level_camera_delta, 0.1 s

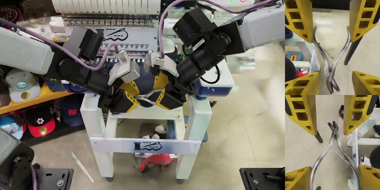R 42 409 394, -65 76 -3, -4 1 100, 55. L -22 415 387, 83 56 0, 3 -4 -100, 39. Camera 510, 0 72 69, 100 0 0

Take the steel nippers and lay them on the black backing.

R500500500500500500459 L502497506503498499501
